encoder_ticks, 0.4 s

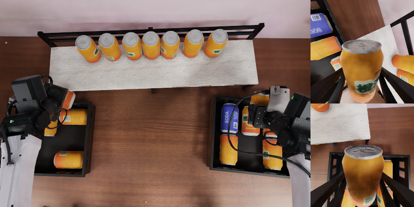R joints -16 98 80 -44 -5 -11, 416 -347 169, 49 -4 -87, -5 -100 1, 65. L joints 9 104 88 -44 -8 -59, 449 349 173, 47 22 -86, 85 -38 37, 66. Camera 297 -4 849, 19 2 -98, 1 -100 -1
1866,3168,2963,1553,1991,1920,65,2152,3230,3054,1546,1959,1380,66

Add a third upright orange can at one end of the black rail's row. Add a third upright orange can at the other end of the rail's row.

1899,3221,2985,1717,1952,1957,25,2121,3232,3022,1705,1905,1494,24
